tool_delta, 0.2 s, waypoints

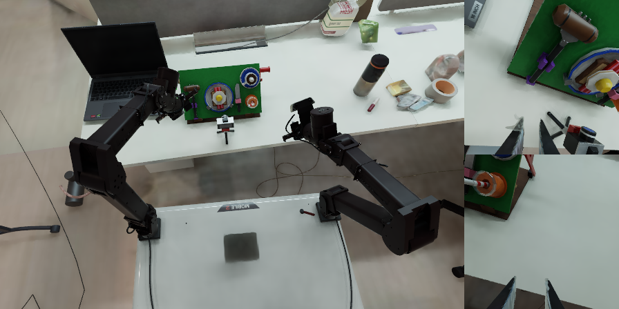R 219 745 511, -21 61 76, 93 -11 35, 26. L -182 736 566, 17 86 48, 82 -39 42, 14. Camera 886, -1 89 46, 100 2 0

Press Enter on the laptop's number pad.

R501501498500500501501 L527491512490507523496
